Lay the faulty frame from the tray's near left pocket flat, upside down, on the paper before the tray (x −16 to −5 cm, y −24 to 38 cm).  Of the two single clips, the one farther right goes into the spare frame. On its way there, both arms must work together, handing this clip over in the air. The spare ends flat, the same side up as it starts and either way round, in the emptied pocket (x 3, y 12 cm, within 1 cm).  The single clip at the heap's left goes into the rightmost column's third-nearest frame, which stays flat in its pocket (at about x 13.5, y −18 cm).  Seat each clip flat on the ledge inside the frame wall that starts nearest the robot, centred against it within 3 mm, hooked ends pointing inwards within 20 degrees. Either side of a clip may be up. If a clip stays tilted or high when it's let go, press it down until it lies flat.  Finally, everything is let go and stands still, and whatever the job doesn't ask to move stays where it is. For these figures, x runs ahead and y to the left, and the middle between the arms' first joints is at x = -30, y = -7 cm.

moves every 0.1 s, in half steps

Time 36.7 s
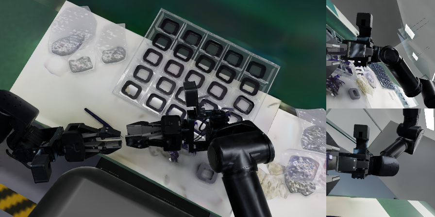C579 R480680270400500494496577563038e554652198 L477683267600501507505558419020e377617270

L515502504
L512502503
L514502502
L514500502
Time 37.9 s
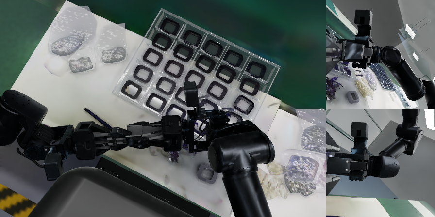C579 R480681270400500494496577563038e554652198 L483684268600501507505558419008e379619270

hold
hold
hold
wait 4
R500500500500500500514
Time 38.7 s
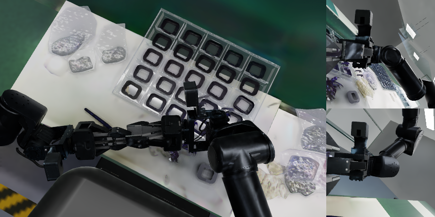C579 R480681270400500494496577563040e554652198 L483684268600502507505558419008e379619270

R500500500500500500510
R500502500500500500506
hold
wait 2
R515502500502498499500 L487500500499500503500
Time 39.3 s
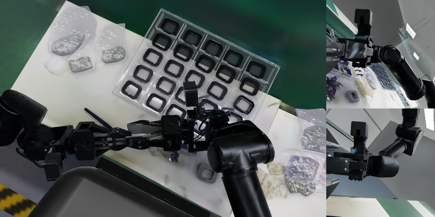C579 R480680270400500493495577564047e555652198 L482684268600502507504558419008e378618271

R529502500505496496500 L471502500499500507500
R535504504515494484500 L465504505499500522500
R532504503522490477500 L468504508498500534500
R527502501526486475500 L472498515499500536500
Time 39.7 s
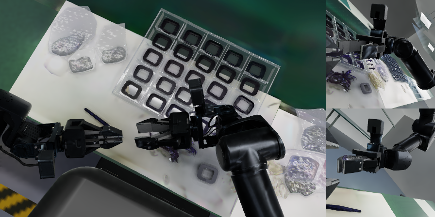C579 R486682270401512489500570572047e560650199 L476685270598520507494557418008e373608272

R522506501528486474500 L476500520499500536500
R521506502528486474500 L483502530499500536500
R518508501526488475500e538482511 L489500538499500536500
R513510500526488475500 L492500545501500535500
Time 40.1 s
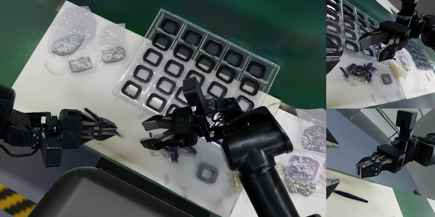C579 R490684270407533484505554584047e567647201 L471687275588548506478550416008e370596274

R513514499527486472500 L496500548500502533500
R509514500528486474500 L500502553500502533500
R506514499526486475500 L503504556501500535500
R504516498526486475500 L506504557501500535500
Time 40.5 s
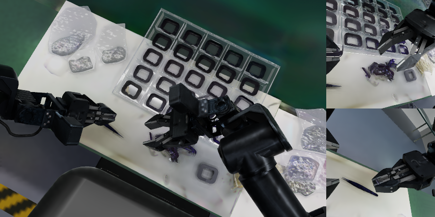C579 R492688270417553484505535593047e571645203 L469690285571571504464540416008e370592276

R502516499526486475500 L510504557502500532500
R501518497526486475500 L515504557502500532500
R499518498526486475500 L517506556502500532500
R498520496523486474500 L520508554502500532500
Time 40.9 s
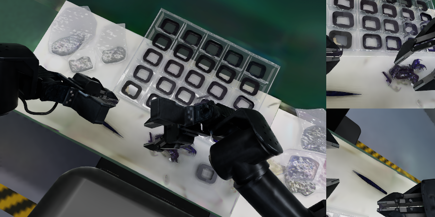C579 R492692270430571489501516599047e574643205 L469694295548588502455527415008e374599279

R497522497521488473500 L519510551502500532500
R497522497519488469500 L521512546501500530500
R495522498516488468500 L517516543500500533500e559576524
R491522500514488467500 L516520535498500534500e569570526
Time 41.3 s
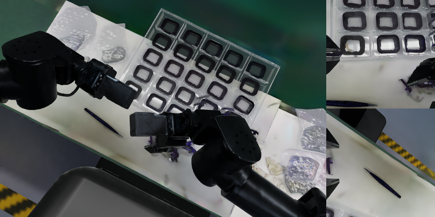C579 R493698270449586494496504600047e573641210 L470698303523597501449513415008e385613284

R491524500513488466500 L517524527497500532500
R490522498510488465500 L511526519500500533500
R492522497507490466500e463496550 L508524514502500532500
R493514499503494479500e474500529 L510514507499502518500
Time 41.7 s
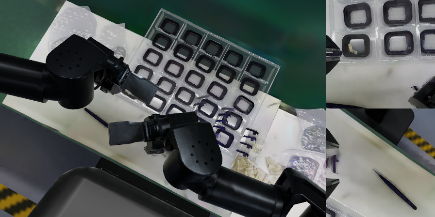C579 R492703270471596498490499599047e568640219 L471703306500600500448500415008e399621290

R495514498501496482500 L509504505
R500516500503496477500 L502500504
R496514500503494477500
R496508502502496486500
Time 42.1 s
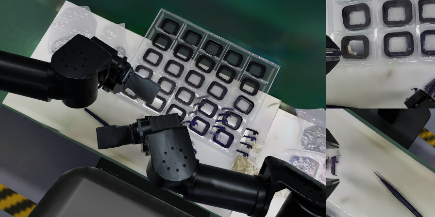C579 R491706270485599498487500599047e562639226 L472703307499600500447499415008e400621291

R500508504502498490500
R503510501500498487500
R500510500501498484500
R499510503504496485500
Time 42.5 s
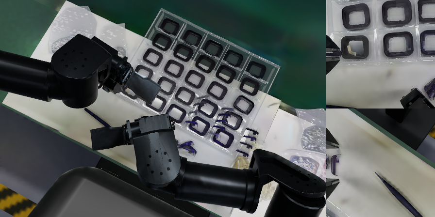C579 R492708270495600499486500599047e559638229 L472703307499600500447499415008e400621291

R500510500502496486500
R500506500500498491500
Re494506496
Re500506491
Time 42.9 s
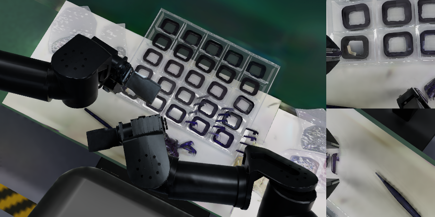C579 R492708270500600500484500599047e556638231 L472703307499600500447499415008e400621291

R500502496
hold
hold
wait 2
R501512502 L513506494
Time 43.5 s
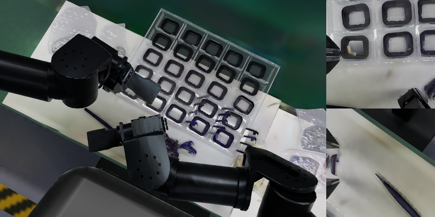C579 R492709270500600500484500599047e556638230 L472703307499600500447499415008e401622291

R502520504 L524510489
R504520500 L522510490
R502516499 L513512494
R502514499 L505516498
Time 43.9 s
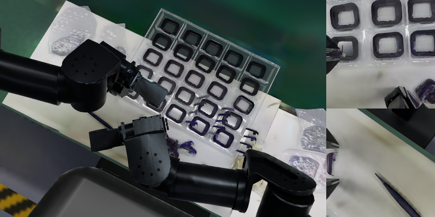C579 R492712271500600500485500599047e555640229 L476705305499600500447499415008e404624291

R500512500 L504516498
R500510500 L503514497
R500508500e498510486 L503510497
R498508501e498510486 L501510497
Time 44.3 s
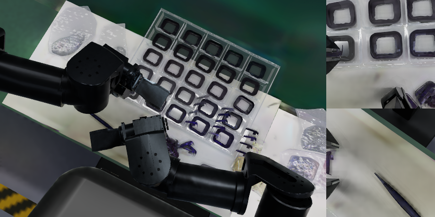C579 R492714271500600500484500599047e555641228 L477708305499600500447500415008e406626291

R500512496 L499512498
R501510497 L499512498
R500506500 L499508498
hold
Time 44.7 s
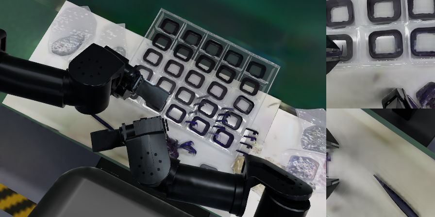C579 R492715270500600500485500599047e554642227 L477710305499600500447499415008e406626290

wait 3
R500502500
hold
R500502500500498500486 L501500502500502500509
R500502500500498500486 L501500502500502500509
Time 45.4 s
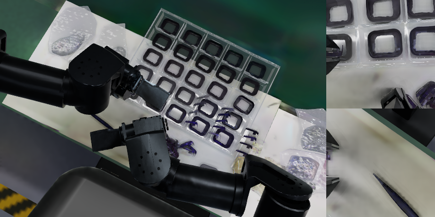C579 R492715271500600500484500599041e554642227 L477710304499600500447499416012e406626290

R501504497500500500490 L498500501500500500506
R503504497500500500495
R503502497500500500495
R503504497500500500495
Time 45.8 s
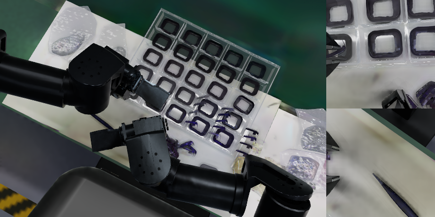C579 R492715271499600500484499599039e554641227 L477710304499600500447499415015e406626290

R503504497500500500505
R503504497
R503504497
R503504497
R503504497
R503504497
R503504497
R503504497
R503504497
R503504497
R503504497
R503504497
R503504497
R503504497
R501484497 L501498502500486500484
R498464496 L503496501500474500484
R506454499505508511500 L509496500500468500493
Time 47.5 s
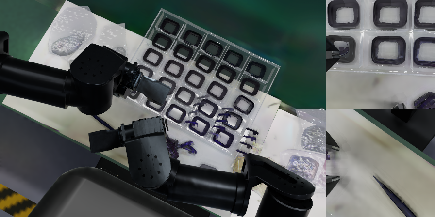C579 R491711270498600500485500599039e556641226 L476709305498600500458499409000e407628289

R517456499511516524500 L511498499500464500500
R532462494511522530500 L512500501500464500500
R536466488511524530500 L512500501499464498500
R540470486511524530500 L509502500499466498500
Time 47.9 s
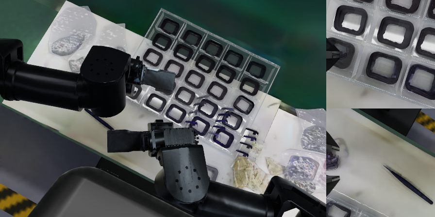C579 R497703270478597512501488599039e568643213 L478709306499600500483500401000e412633286

R540472486510522531500 L506504499500468500500
R547474487509524529500 L503504497500482500500
R550476490509526529500 L500510487496494500500
R553480491507528530500 L500506496
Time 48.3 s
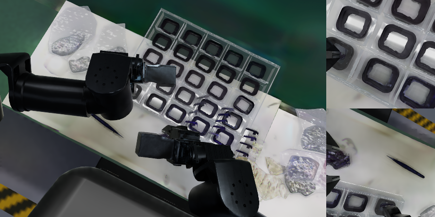C579 R505697269460589524521483596039e576643193 L478710306499600500494500400000e415638282

R558482493506530528500 L502508499
R559484495507530525500 L501510497
R559486495506530523500 L502512499
R559490495504530524500 L504512498e503516479
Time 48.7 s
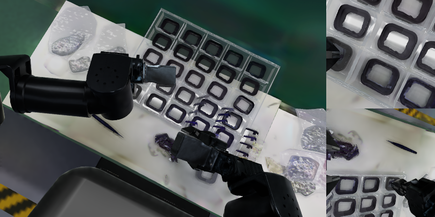C579 R516693269450578538544485589039e579641174 L478711306499600500494500400000e415639281

R559490499504530524500 L503510497e503518477
R562494500501532522500 L500510491
R563498502498534521500 L501504497
R562498505497534517500
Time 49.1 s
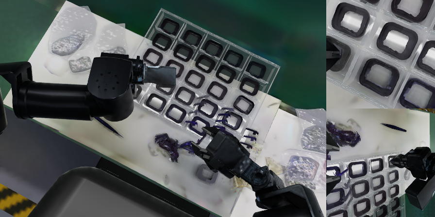C579 R528691270448569551565493576039e577638162 L478712306499600500494500400000e415641278

R558498507494536516500
R555498510494536516500e457514473
R554498513491536515500e455520483 Le501512482
R550500514489536514500 Le502514479
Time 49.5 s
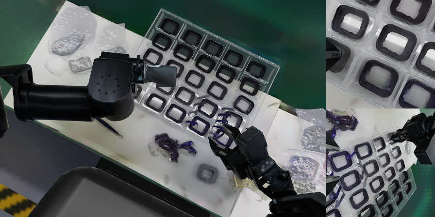C579 R540691273456567560584507553039e568642158 L479712306499600500494500400000e415642277

R549498520490536511500 L499504494
R545496521489536509500
R541496523486536508500
R539494528485534505500 Le501512478
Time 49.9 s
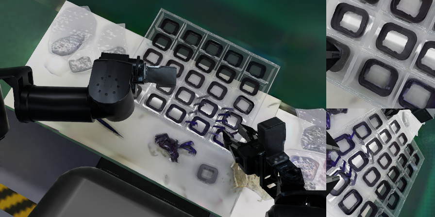C579 R548693275467572561594516531039e562646162 L479712306499600500494500400000e416643276

R537494534484532503500 Le502514475
R534492535484532503500
R532494536481530502500
R528496538478530501500
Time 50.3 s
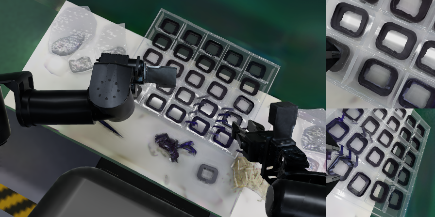C579 R555695279480581555598521506039e556652176 L479713306499600500494500400000e416644274

R529496540480530500500
R523498540480528500500 Le502512479
R536506530471530498500e579474581 Le501512478
R540506530462534498500e567474599
